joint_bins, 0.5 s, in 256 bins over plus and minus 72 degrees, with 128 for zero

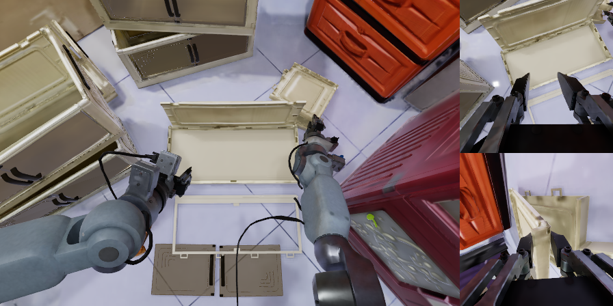R joints -20 84 10 11 126 4 -5, 747 -297 80, 81 -12 -57, -53 26 -81, 24. L joints 11 -39 48 -121 -108 26 -64, 469 101 333, 56 -14 -82, -24 -97 0, 39. Camera 323 -36 1016, 27 3 -96, 9 -100 0

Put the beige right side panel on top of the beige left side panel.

129 129 128 125 128 127 126 145 117 127 136 139 139 141 152 101
